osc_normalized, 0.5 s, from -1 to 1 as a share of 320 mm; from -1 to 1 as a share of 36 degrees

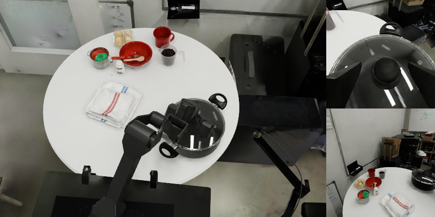R 476 -242 157, 69 -35 -64, -44 -90 1, 80. Camera -208 -197 1266, 54 6 -84, 12 -99 0

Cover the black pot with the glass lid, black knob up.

[-0.037, 0.020, 0.068, 0.000, 0.000, 0.000, -0.86]
